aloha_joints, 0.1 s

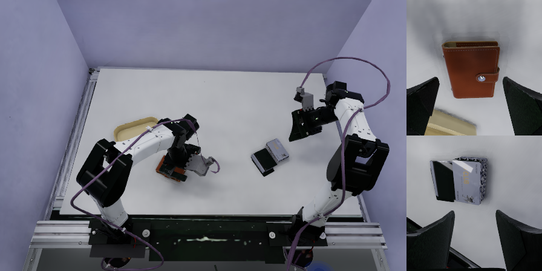R joints -15 105 87 -67 -30 -38, 339 -323 120, 21 47 -86, 46 -82 -34, 54. L joints -37 98 66 -56 12 77, 238 126 49, -9 -18 -98, -91 41 1, 86. Camera -165 54 957, 51 -3 -86, 1 -100 4
[-0.641, 1.715, 1.154, -0.977, 0.204, 1.339, 0.99, -0.264, 1.828, 1.518, -1.163, -0.531, -0.661, 0.62]

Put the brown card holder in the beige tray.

[-0.654, 1.738, 1.105, -0.903, 0.198, 1.307, 1.00, -0.264, 1.828, 1.518, -1.163, -0.532, -0.661, 0.63]
